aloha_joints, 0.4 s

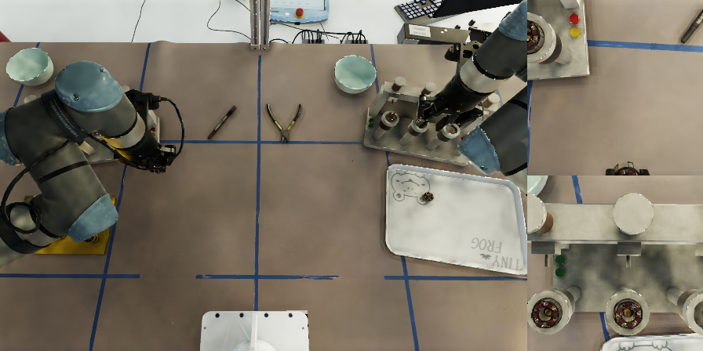R joints 60 -71 100 -93 127 51, 559 -440 176, 0 -1 -100, -22 -98 1, 39. L joints -41 -118 -106 -84 -117 -62, 457 238 149, 0 1 -100, 5 -100 -1, 25. Camera 186 -21 802, 35 0 -93, 0 -100 0
[-0.714, -2.057, -1.858, -1.469, -2.047, -1.084, 0.28, 1.052, -1.239, 1.739, -1.616, 2.214, 0.895, 0.44]

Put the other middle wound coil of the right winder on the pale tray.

[-0.548, -2.358, -1.651, -1.434, -1.941, -1.173, 0.00, 1.060, -1.230, 1.732, -1.623, 2.218, 0.888, 0.45]
